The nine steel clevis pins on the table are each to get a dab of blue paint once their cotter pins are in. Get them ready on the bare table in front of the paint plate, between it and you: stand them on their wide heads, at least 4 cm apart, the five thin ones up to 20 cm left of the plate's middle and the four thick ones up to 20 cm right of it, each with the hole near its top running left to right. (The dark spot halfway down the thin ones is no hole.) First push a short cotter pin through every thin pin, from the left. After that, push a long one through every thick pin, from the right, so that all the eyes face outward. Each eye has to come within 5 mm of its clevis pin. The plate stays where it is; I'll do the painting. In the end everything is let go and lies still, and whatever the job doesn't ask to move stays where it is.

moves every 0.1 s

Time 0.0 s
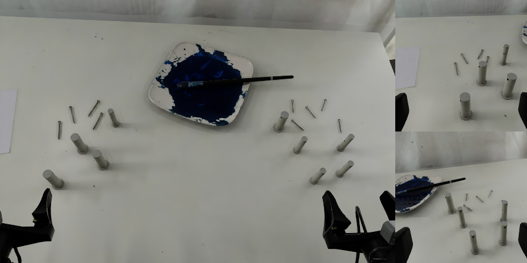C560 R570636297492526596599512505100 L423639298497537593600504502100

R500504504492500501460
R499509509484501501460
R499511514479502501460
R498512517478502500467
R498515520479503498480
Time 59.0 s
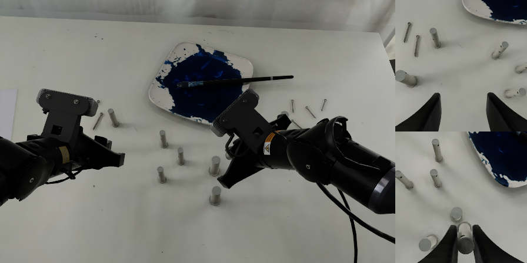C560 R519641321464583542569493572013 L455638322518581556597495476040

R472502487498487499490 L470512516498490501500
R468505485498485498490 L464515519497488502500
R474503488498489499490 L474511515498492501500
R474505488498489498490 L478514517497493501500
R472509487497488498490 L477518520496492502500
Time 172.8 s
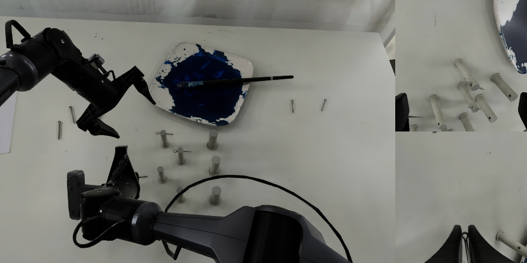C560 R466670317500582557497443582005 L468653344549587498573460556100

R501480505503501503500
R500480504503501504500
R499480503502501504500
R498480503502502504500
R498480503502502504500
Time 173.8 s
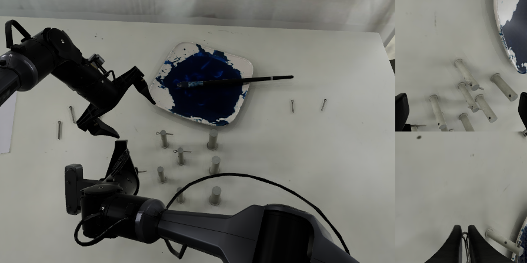C560 R466665318498581559500441581005 L468653344549587498573460556100

hold
hold
hold
hold
R501500502500504501500
R503500505499508502500
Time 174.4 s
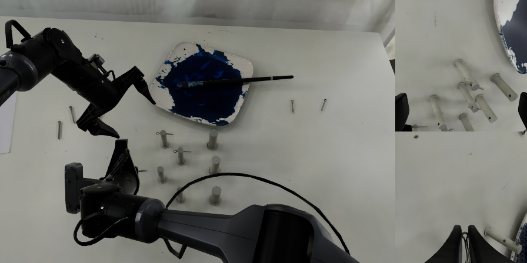C560 R466664319498581559502441581005 L468653344549587498573460556100

R503501504499507502500
R503504502499504500500
R505506500
R507506499
R507506498
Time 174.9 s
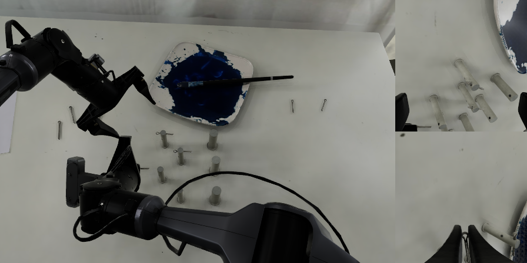C560 R467664320501580559506441580005 L468653344549587498573460556100

R508505499
R508502499
R506502499
R502502500
R500502500
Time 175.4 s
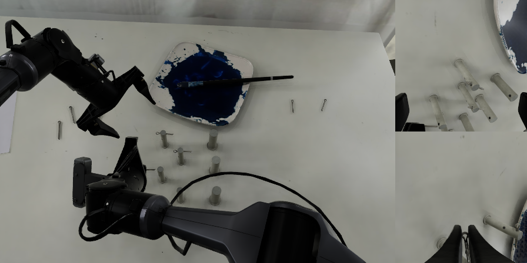C560 R470664319503581559506441581005 L468653344549587498573460556100

R499502500
R499502500
R499502500
hold
hold
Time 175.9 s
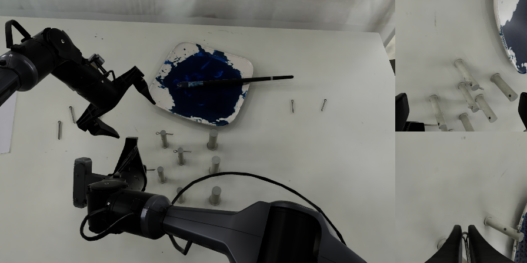C560 R470665319502581559506441581005 L468653344549587498573460556100

hold
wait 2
R501500500
R502500501
R503500501
R504500500
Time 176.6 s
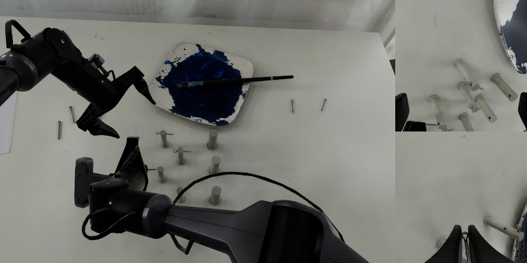C560 R471665320501581559506442581005 L468653344549587498573460556100

R504500500
R504500500
R504500500
R504500500
R502500500
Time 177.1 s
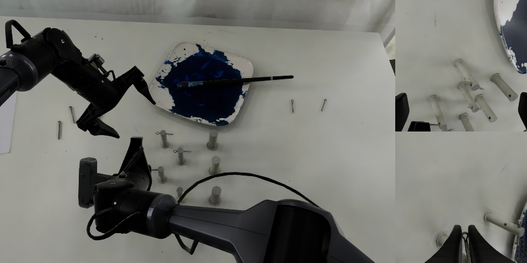C560 R472665320501581558506442581005 L468653344549587498573460556100

hold
hold
hold
R502500500
R503500500
R505501500
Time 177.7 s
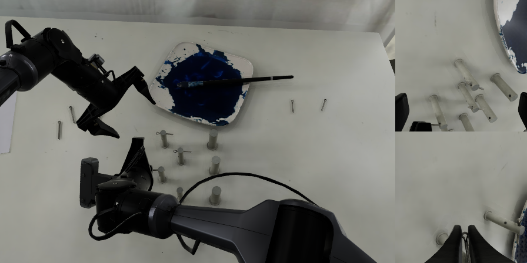C560 R473665319501581559506442581005 L468653344549587498573460556100

R507501501
R509500501
R509500501
R507500500
R506500500
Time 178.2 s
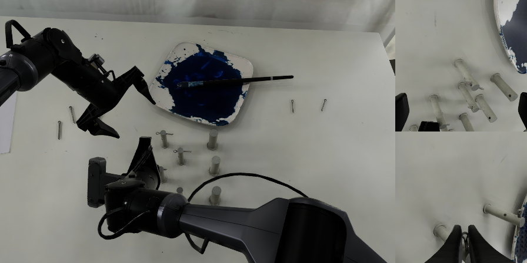C560 R477665320501581559506441581005 L468653344549587498573460556100

R507500500
R508500500
R509500501
R506500501
R502500500
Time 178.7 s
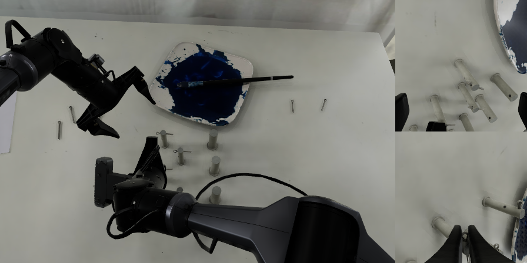C560 R480665320501581559506441581005 L468653344549587498573460556100

hold
hold
hold
R500500500500500500514
R500500500500500500512
R500500500500500500506
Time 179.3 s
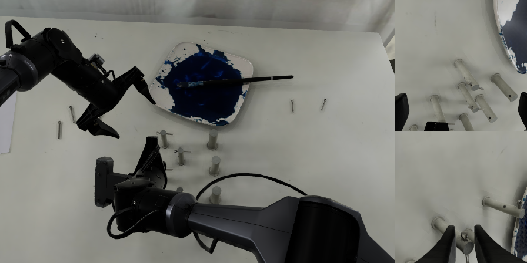C560 R480665320501581559506441581016 L468653344549587498573460556100

hold
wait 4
R504490498499503501500
R508479496498506502500
R519478505496511504500
R530483514494515505500
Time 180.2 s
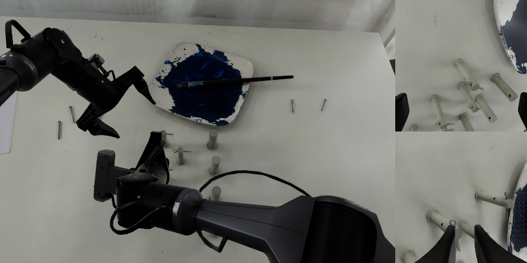C560 R482659321501582557514443581016 L468653344549587498573460556100

R531490517493515505500
R535495519493515504500
R537498519493516504500
R533499517494514504500
R533499517494515505500
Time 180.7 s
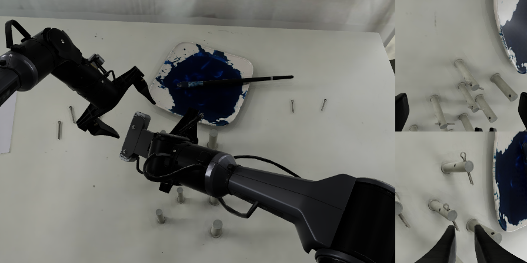C560 R496655330506586551536450579016 L468653344549587498573460556100

R534499518494516506500
R529500516494514506500
R530501517495515506500
R531502519495516507500
R526502516495514507500
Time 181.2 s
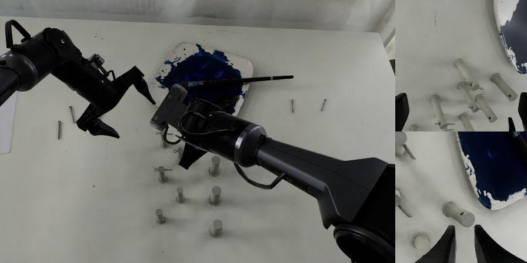C560 R508654337509589545554457573016 L468653344549587498573460556100

R527503517496515507500
R528504519496516508500
R524504517496514507500
R526506518496515508500
R527506520496515508500
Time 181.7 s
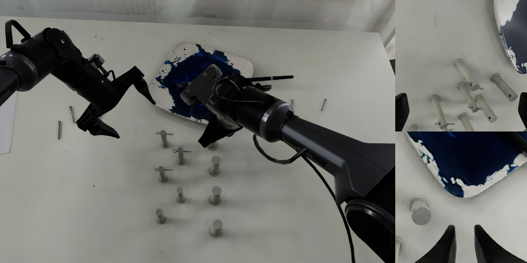C560 R522656346511592538573467559016 L468653344549587498573460556100

R523506519497514507500
R524508520497514507500
R525511522497515508500
R523511520497514508500
R524512521497515508500
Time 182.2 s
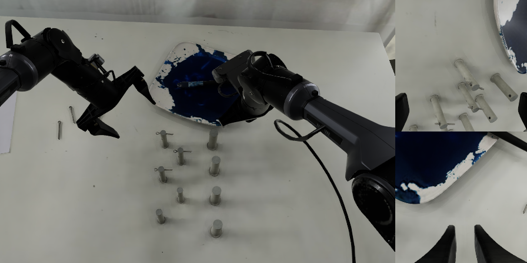C560 R534658354510594533587475543016 L468653344549587498573460556100

R525514523497515508500
R523513521498514508500
R525515522498515508500
R525516523498515508500
R524516523498515508500
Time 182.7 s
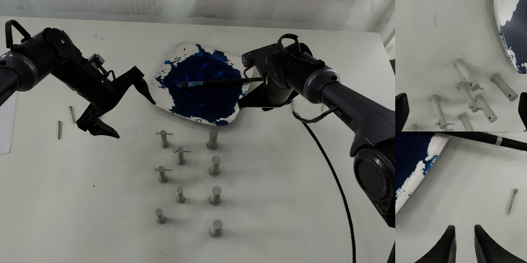C560 R546663362508596528596484524016 L468653344549587498573460556100

R525517523499515508500
R526517524499515508500
R525517523500514508500
R516512516500509506500
R512511514500508506500
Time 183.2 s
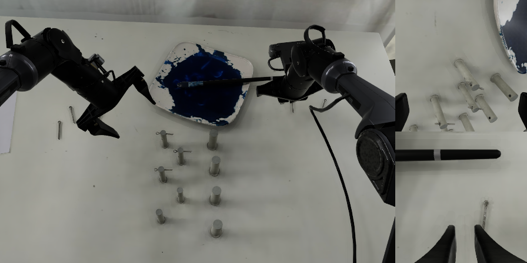C560 R558669370506596526599492506016 L468653344549587498573460556100

R510510513500507506500
R511510513500507505500
R510509512500506504500
R508508510501505504500
R505507509501504504500
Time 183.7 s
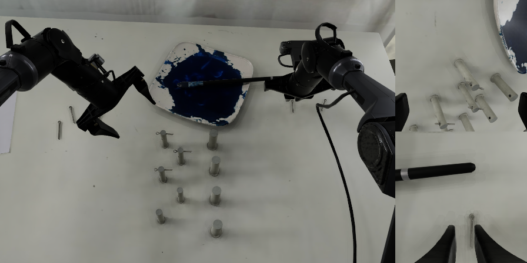C560 R563672373504597526600496498016 L468653344549587498573460556100

R504506508501504504500
R504506508500503503500
R504506508500503503500
R504506507500503503500
R502505504500502503500
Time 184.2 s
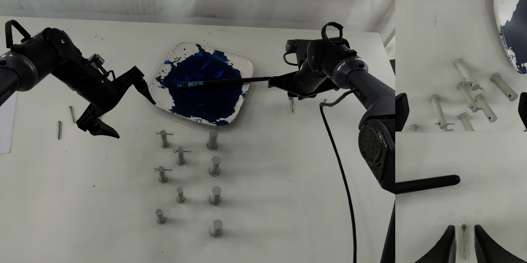C560 R565674375503596526600498494016 L468653344549587498573460556100

R500504503
R498503503
R497502502
R497502503
R497502503
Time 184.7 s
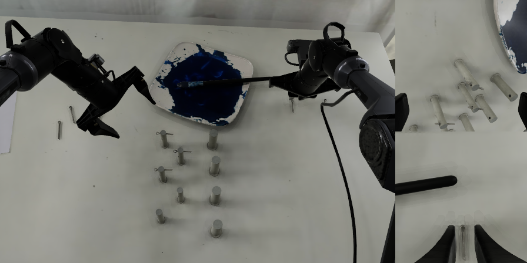C560 R565674376502597526600500493016 L468653344549587498573460556100

R498502502
hold
hold
hold
hold
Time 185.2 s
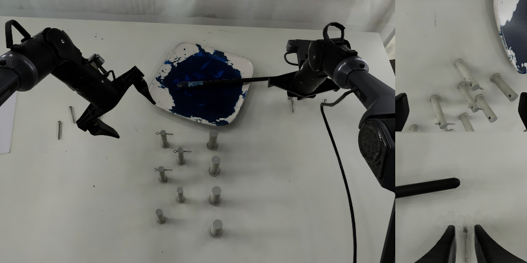C560 R565674376501596526600501493016 L468653344549587498573460556100

R500505500
R500508501500499500500
R500510500
R500510499499498499500
R500511498
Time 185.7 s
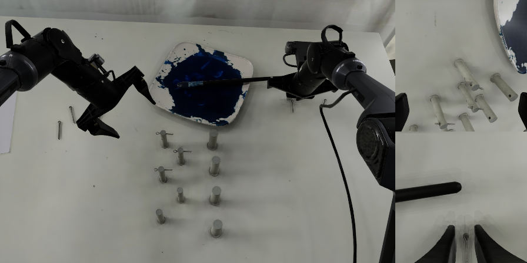C560 R565677377501596527600501494016 L468653344549587498573460556100

R500511497
R500511498
R500508497
R500506497
R500504496
